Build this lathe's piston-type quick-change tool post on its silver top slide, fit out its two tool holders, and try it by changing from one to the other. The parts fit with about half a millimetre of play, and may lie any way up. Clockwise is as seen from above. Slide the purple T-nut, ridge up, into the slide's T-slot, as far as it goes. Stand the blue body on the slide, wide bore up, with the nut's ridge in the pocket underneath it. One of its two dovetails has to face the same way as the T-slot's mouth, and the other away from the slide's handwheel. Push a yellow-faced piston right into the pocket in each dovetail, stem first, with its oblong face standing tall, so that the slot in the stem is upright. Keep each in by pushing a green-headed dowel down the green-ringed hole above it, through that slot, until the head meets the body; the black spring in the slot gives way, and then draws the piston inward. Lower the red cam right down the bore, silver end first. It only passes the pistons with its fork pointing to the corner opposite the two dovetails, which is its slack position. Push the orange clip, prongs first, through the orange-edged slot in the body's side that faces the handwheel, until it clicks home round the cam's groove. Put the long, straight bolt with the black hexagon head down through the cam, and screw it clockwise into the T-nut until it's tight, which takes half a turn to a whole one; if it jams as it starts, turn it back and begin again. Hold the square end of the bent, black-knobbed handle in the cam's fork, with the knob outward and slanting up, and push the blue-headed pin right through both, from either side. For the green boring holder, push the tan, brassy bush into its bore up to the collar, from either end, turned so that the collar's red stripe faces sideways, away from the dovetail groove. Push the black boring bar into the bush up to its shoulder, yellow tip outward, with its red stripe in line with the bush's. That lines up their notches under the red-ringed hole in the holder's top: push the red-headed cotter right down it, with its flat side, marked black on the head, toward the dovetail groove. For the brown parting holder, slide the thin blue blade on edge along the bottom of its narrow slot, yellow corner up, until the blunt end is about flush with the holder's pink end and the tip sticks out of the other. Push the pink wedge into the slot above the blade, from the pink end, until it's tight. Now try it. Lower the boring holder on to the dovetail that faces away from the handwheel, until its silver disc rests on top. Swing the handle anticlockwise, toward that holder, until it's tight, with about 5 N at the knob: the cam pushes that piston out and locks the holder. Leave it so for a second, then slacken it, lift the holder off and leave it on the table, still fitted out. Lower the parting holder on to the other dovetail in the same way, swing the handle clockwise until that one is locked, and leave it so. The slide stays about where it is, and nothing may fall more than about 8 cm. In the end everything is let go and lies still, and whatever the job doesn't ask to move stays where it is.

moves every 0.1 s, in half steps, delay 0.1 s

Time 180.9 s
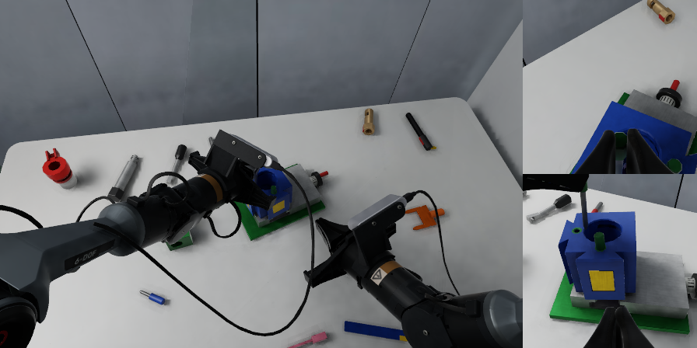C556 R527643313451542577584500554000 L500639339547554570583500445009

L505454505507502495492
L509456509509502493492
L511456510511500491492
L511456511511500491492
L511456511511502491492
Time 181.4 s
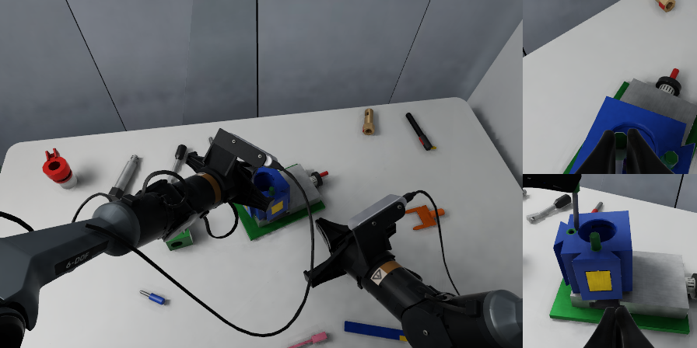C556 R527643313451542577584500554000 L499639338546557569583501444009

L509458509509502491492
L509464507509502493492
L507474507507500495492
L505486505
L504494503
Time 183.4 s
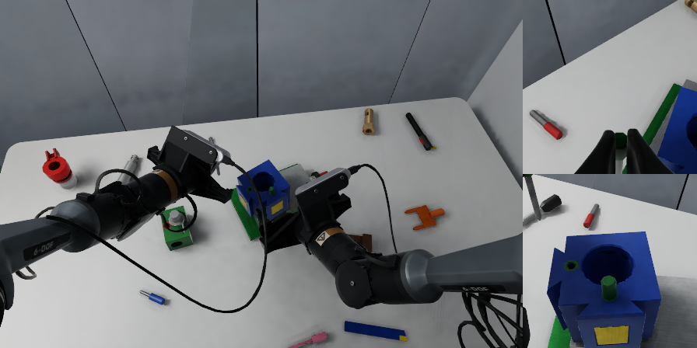C556 R513648328459547578587495549099 L481640344544550575585503447009

R485518520 L477530489492500499492
R489516519 L481528489492500501492
R489514519 L481528489492500501492
R490514517 L481530487494500501492
R488512517497500496500 L481530487494500499492
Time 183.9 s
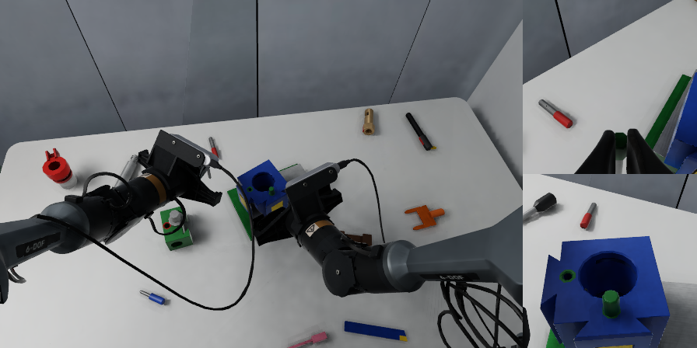C556 R510650332461549578588495547099 L477642343544550575585502448009

R490510511 L485526490494500499492
R493508507 L491522491494502501492
R497508504 L497522492494502501492
R499508504 L499522490494502501492
R499508504 L499520492494500501492
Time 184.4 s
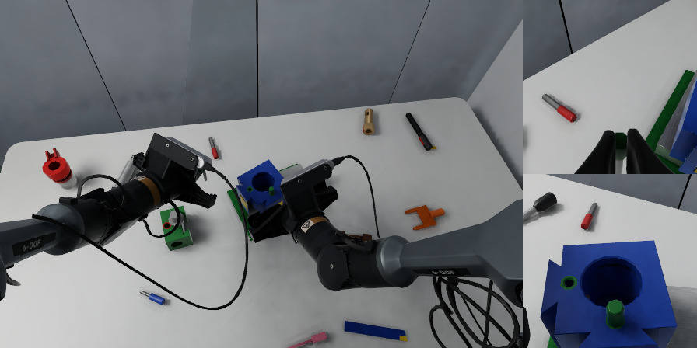C556 R509650333461549578588494548099 L475643343545550574585502448009

R499508504 L497518492494500501492
R500506502 L497516492
R500504502 L499512494
L498508498
L498504500
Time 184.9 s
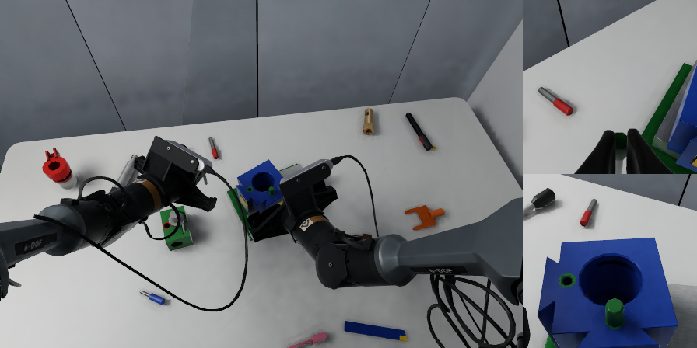C556 R509651333462550577588494548099 L475645342545551573585501447009

hold
hold
hold
R488510513500494500500
R479518523500490500500
R472522529500488500500
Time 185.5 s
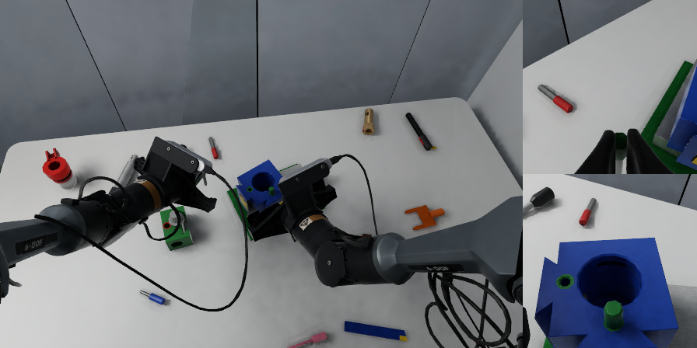C556 R509652335461551577587493548099 L475645342544552573585500448009

R471516522502488500500
R478514517502490500500
R484512514
R486508514
R486506512
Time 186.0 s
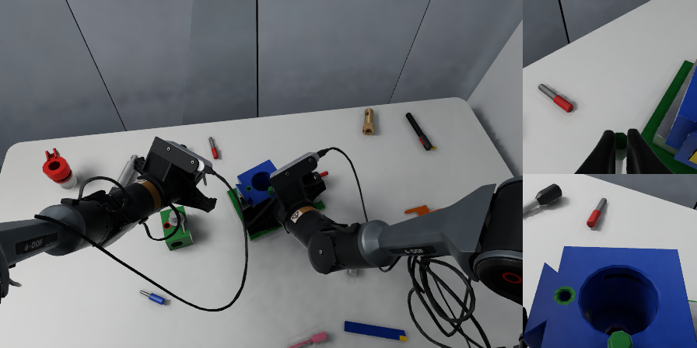C556 R505656339458551575584492553099 L475645342544552573585501448009

R489504511
R489506511
R491504507
R491502505
R491500505
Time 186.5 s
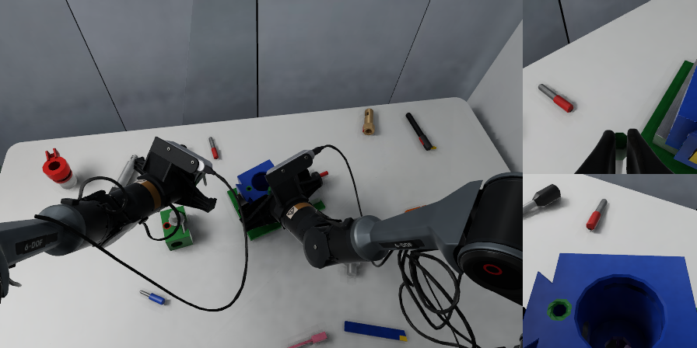C556 R503658342457551575584492553099 L475645342544552573585501448009

R494498503
R494498501
R496498499500498500460
R494498497500498500460
R496498499500500500460
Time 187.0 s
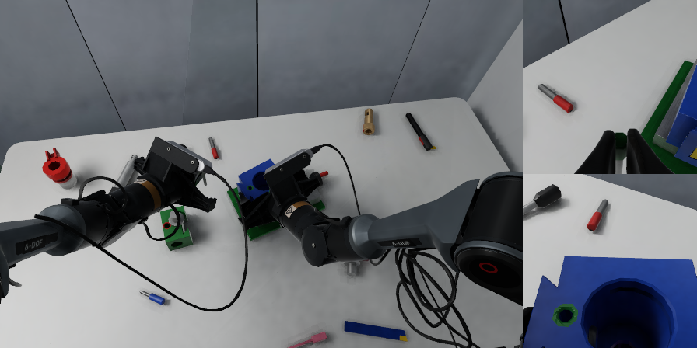C556 R503658342457551575584493553087 L475645342544552573585501448009

R496498499500500500460
R496498499500500500460
hold
hold
hold
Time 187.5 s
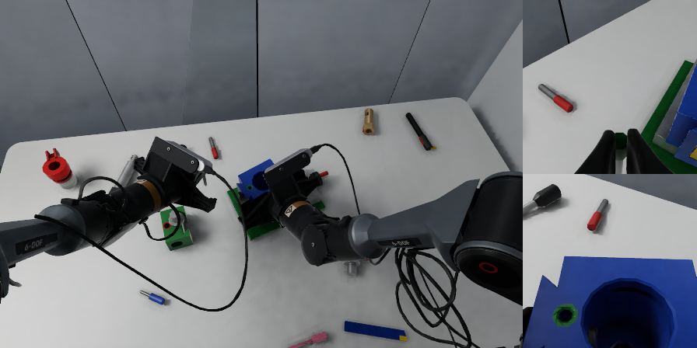C556 R503658342457551575584492553088 L475645342544552573585501448009

hold
R500484500502500502490
R500472502
R500452502
R500432502
R499434504508500503490
R497438510511500508490
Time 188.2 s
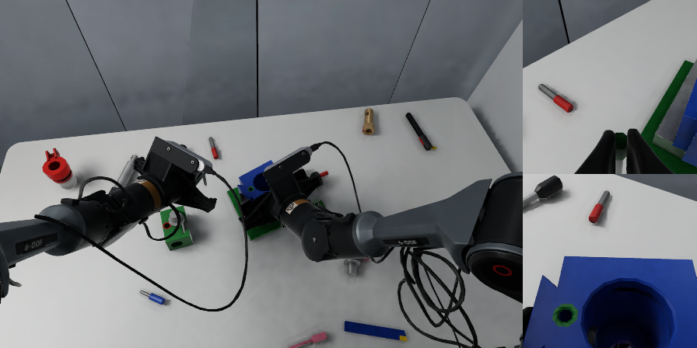C556 R503657341458556572584493554088 L475645342544552573585501448009

R494444513513502508490
R494448513513502510490
R494448513513502508490
R494448513513502510490
R494454511511500508490
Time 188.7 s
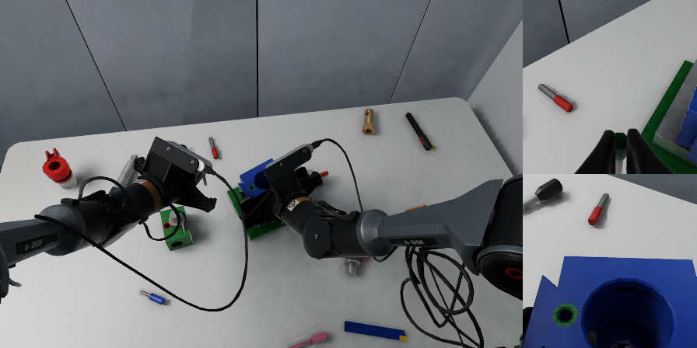C556 R503655341458555572584493554088 L475645342544552573585501448009

R494468511509502505490
R495480507508500503490
R497490504
hold
hold
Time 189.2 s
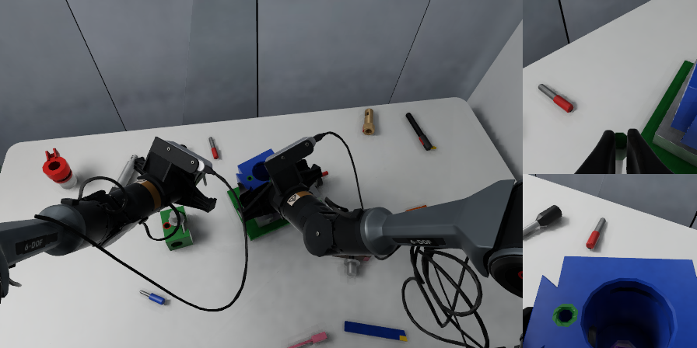C556 R503650343457550575585493553088 L475645342544552573585501448009

hold
hold
R506512501496502501490
R508520503493504505490
R511524506493506505490
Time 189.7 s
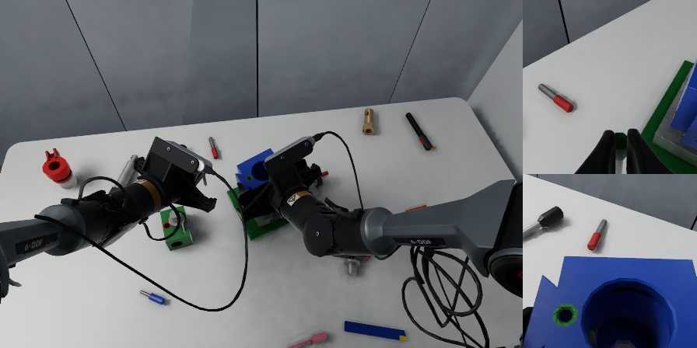C556 R502650343457550575584493553088 L475645342544552573585501448009

R514530504493506505490
R517534506492506501490
R517536508492506501490
R517534506492506501490
R514530504494504499490
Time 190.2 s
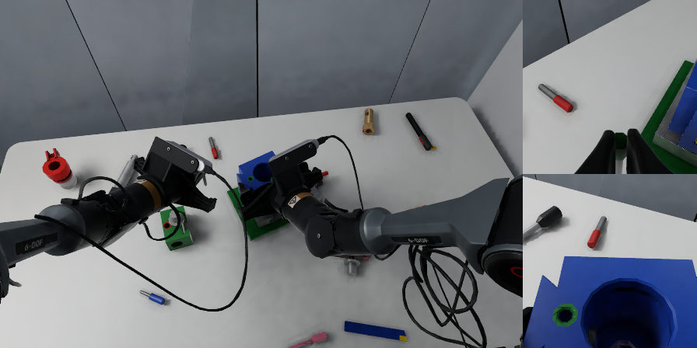C556 R503652343456550575586499551088 L475645342544552573585501448009

R512528504
R510524503
R510520503
R512518504
R512516504
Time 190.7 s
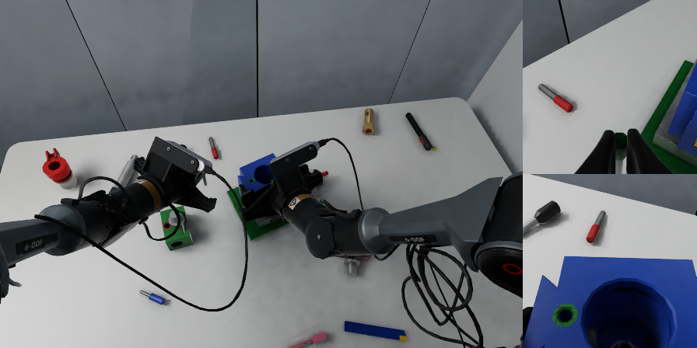C556 R503654343456551574586500551088 L475645342544552573585501448009

R512516504
R510516501
R506510501
R502506500
hold
hold
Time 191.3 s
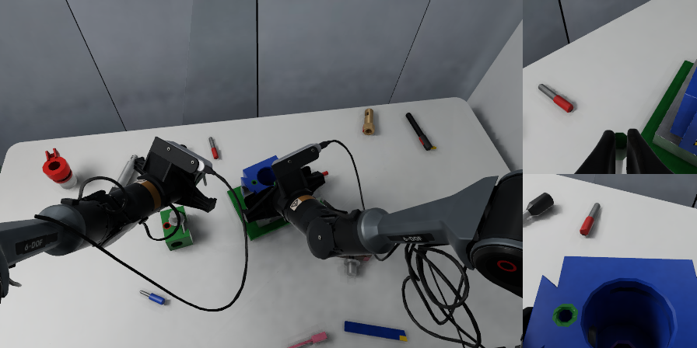C556 R505656343458552574587499550088 L475645342544552573585501448009

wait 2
R500500500500502502490
hold
R500500500500504502490
R502502500500506500490
R504502501500508500490
R504502503502506500490
hold
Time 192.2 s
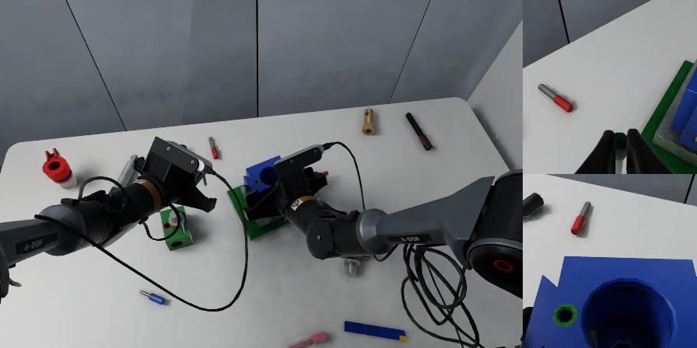C556 R506657344461552576589500546088 L475645342544552573585501448009

R494498499
R494498497
R494498497
R494496497
R496498499
